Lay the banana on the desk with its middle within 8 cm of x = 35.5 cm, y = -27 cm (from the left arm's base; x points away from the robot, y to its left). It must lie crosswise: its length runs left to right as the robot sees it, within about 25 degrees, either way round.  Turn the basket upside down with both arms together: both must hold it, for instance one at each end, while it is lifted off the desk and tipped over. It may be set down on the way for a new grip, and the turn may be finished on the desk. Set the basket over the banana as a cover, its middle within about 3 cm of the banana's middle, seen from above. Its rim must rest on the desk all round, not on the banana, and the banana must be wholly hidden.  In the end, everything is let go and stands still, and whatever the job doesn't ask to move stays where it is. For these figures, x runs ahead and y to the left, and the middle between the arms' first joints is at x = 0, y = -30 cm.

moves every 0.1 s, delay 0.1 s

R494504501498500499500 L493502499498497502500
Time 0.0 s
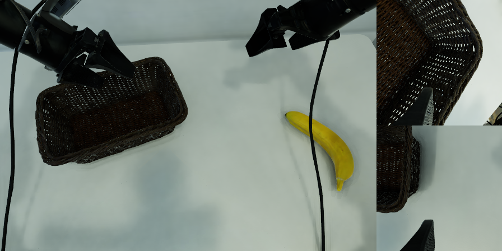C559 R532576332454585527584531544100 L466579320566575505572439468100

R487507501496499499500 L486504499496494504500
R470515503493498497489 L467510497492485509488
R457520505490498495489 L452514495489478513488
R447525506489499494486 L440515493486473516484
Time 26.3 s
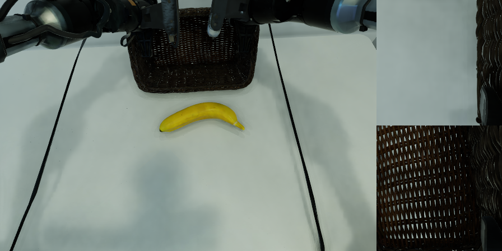C559 R519590378467557575506422562015 L481590377535556575503579439014

R499503498502495494490 L499502499500502503490
R499503498501496494490 L499501500501502503490
R499503498501496494490 L499501500501502502490
R499502498501496495490
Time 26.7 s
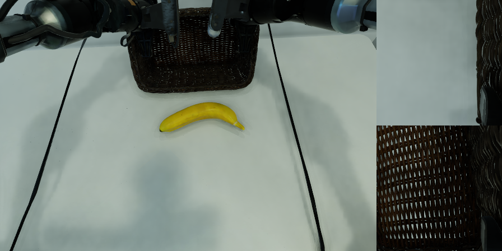C559 R519590378466557575506422562015 L481590377535556575503579439014

R499503498501496495490 L499501500501501503490
R500503498501497495490
R500502498501497496490
R499498498501498497490 L499496500
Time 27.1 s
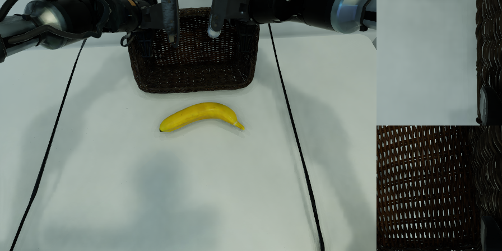C559 R519590378467557575504421562015 L481590377535556575504579439014

R499493498501498497490 L500492500501502502490
R499480498501498497490 L500478500502502502490
R499467498502498497490 L500465500503502502490
R500460497509498498490 L501458499510502503490
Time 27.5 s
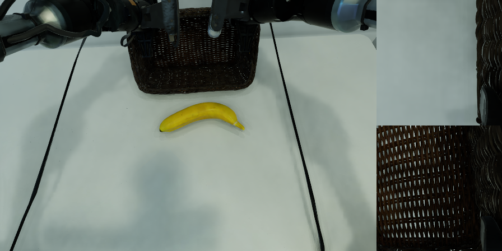C559 R519590377467559574504423563016 L481590376535558573504577437014

R500456497518498498490 L501453499519502503490
R501469496525498498490 L501468498526502503490
R502486494528498498490 L502485496528502503490
R503492490528498498490 L503491492529502503490
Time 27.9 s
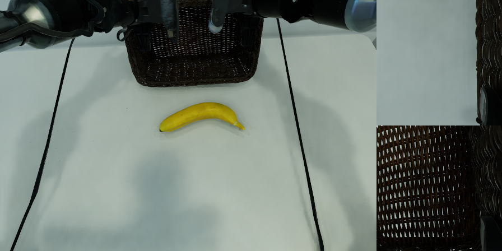C559 R520582376467549581504415552016 L481583374535548580504585447014

R503489487529499498490 L504487488530502504490
R505480477529499498490 L505478478530501504490
R506473468529499498490 L506471469530501504490
R506475473523499498490 L504474473524501504490
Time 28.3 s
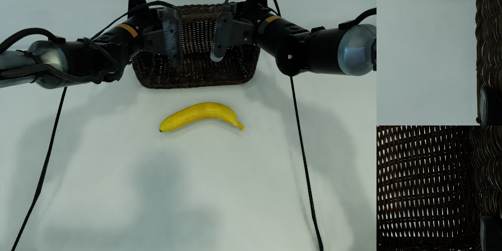C559 R520585371467530589503406533016 L482585370535530589503594466014

R506481471519500498490 L504480471520500504490
R507485470516500498490 L505484468517500503490
R507488469514500498490 L505487467515500503490
R507489475512500498490 L504488473512500503490
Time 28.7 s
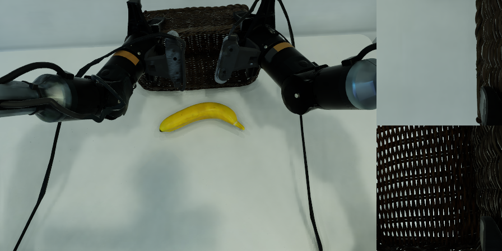C559 R521582360466514593502401516016 L483582360534514593503599484014

R507493482510501499490 L503492480510500503490
R506495487509502499490 L503496484509500503490
R506498489508502499490 L503498487508500503490
R506499491507502499490 L503500489506500503490
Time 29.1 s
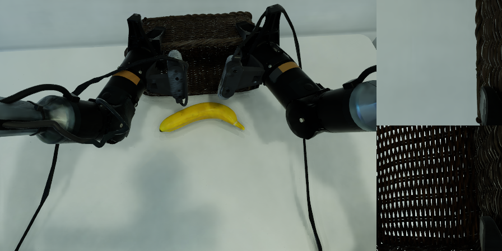C559 R522582353464508593501400509017 L484582352534507594502600492014

R507501493506502499490 L503503491505500502490
R507503495505502499490 L503504491504500502490
R506503496504502499490 L502505492503499502490
R506506497503502499490 L502508494
